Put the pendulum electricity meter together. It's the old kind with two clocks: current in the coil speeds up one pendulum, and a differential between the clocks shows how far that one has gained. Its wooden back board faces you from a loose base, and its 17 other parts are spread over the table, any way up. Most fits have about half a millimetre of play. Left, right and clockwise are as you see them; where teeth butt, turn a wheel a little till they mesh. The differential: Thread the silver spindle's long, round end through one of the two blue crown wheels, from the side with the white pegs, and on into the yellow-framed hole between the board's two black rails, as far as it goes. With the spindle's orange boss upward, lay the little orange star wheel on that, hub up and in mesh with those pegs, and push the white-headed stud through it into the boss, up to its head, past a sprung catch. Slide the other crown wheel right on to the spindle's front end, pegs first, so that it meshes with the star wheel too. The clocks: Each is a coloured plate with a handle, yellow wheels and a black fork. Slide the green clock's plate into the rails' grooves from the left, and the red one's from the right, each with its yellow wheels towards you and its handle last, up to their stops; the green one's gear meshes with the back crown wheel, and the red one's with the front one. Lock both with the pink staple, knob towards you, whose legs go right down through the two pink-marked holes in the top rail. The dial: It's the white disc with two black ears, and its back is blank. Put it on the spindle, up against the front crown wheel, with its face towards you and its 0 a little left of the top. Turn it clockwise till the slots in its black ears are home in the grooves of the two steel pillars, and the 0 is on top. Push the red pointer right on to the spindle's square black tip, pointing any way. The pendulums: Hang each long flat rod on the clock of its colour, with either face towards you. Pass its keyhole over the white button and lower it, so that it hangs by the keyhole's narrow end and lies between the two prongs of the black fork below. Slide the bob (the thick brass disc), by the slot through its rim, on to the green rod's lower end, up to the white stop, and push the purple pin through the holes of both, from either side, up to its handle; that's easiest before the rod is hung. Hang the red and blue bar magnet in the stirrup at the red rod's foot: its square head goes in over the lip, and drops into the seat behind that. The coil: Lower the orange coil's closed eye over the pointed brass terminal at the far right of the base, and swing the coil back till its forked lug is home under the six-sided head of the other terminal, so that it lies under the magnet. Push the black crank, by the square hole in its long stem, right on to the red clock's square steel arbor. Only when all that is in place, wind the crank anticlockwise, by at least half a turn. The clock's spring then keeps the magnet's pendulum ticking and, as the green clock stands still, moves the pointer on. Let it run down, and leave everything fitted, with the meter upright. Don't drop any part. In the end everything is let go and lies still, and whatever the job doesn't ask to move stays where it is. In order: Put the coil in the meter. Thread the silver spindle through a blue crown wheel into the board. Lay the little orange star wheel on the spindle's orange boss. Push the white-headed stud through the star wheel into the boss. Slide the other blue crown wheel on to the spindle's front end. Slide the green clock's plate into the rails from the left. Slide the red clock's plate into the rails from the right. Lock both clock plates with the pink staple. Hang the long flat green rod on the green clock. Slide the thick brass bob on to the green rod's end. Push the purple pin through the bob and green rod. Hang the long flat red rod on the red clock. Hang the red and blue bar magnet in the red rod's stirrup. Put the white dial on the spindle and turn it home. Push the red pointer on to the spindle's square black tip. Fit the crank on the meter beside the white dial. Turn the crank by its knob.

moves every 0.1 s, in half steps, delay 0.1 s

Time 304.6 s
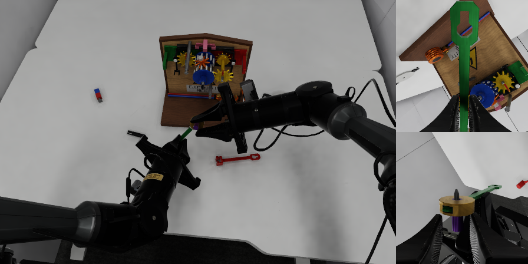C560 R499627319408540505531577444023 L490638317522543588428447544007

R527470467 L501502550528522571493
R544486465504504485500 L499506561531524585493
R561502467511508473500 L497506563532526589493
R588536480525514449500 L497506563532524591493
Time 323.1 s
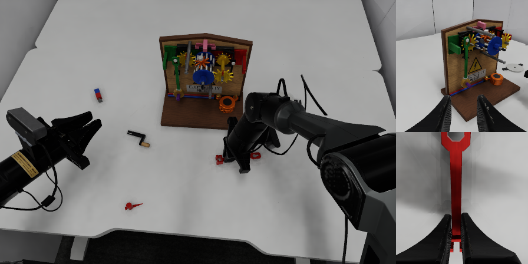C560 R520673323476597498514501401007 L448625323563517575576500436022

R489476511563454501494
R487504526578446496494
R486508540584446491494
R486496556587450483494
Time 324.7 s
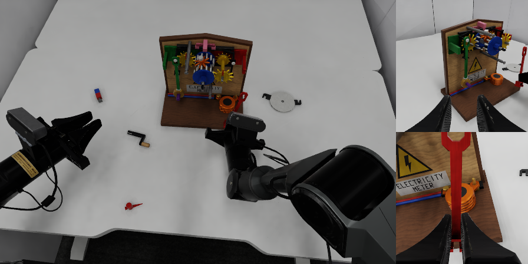C560 R523658345500535594597523491007 L448625323563517575576500436022

R510436575535508466494
R504448574524506483494
R505462562517504492494
R503470550512502497494
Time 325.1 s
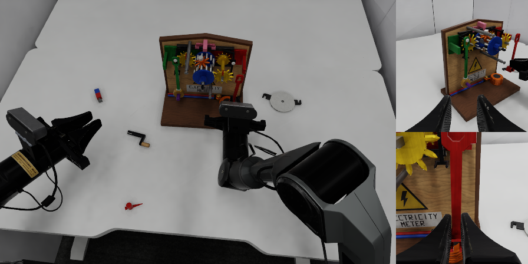C560 R524651355508518598599505491007 L448625323563517575576500436022

R501478532508500497494
R498484518506500499494
R497488510
R497488510
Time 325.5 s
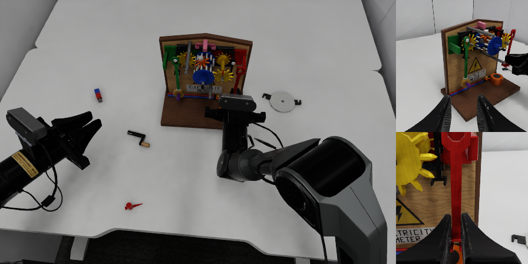C560 R525649359510515598599504490007 L448625323563517575576500436022

R497486508
R497486508
R499488506
R501490506
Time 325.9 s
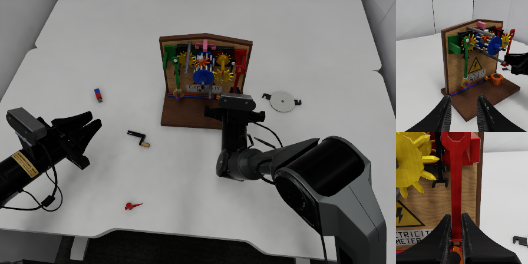C560 R524649360509514599599505490007 L448625323563517575576500436022

R500494504
R500496502
hold
hold
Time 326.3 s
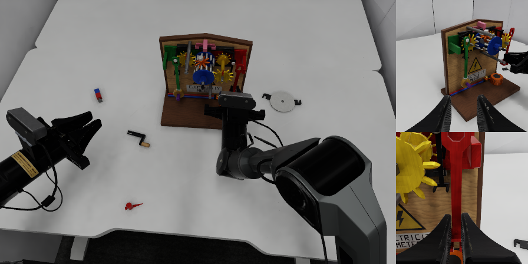C560 R524648361509513599599505490007 L448625323563517575576500436022

hold
R496498500
R490500501
R488500501
R488502501
R488504499498500498494
R486506500
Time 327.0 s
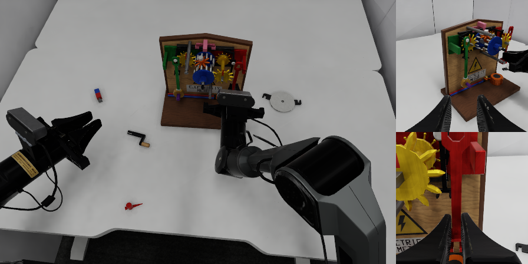C560 R523647361509512599599504490007 L448625323563517575576500436022

R486506500
R486508500
R490508501
R494510503
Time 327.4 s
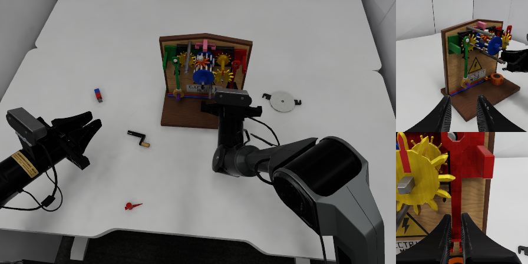C560 R522646362509511599599503490007 L448625323563517575576500436022

R496510502
R498510502
R500510502
R500510500
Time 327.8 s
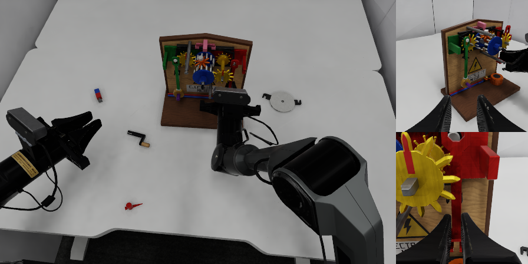C560 R521646363509512599599504490007 L448625323563517575576500436022

R498510498
R498510498
R498508498
R498508498
R500504500
hold
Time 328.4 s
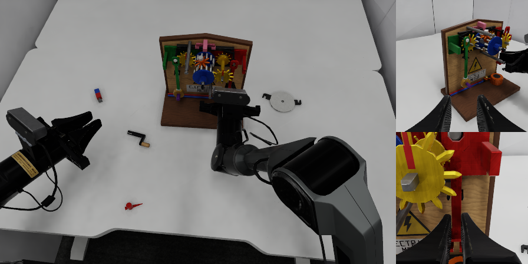C560 R521647363509513599599503491007 L448625323563517575576500436022

hold
hold
R500500498
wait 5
R498500498
hold
hold
hold
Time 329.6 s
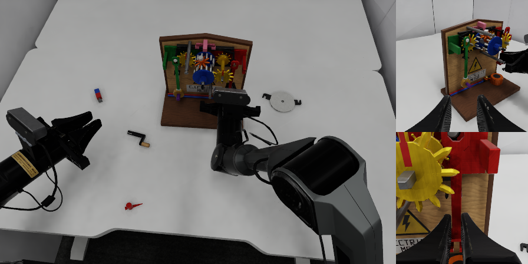C560 R522647363510513599599504490007 L448625323563517575576500436022

hold
hold
hold
hold
hold
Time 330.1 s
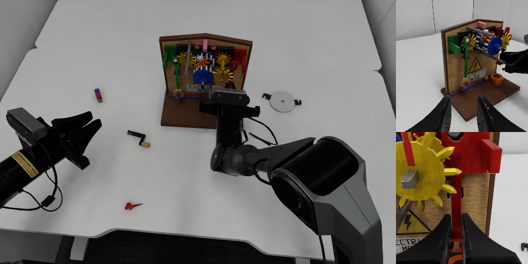C560 R521647362509513599599504490007 L448625323563517575576500436022

hold
R500500502
hold
R500500504
R501498508
R501498510
R501498512
R503500508
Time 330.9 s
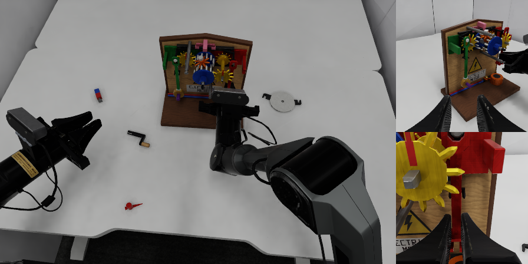C560 R521647363509513599599503490007 L448625323563517575576500436022

R503500506
R501500506
R501500506
R500500504
hold
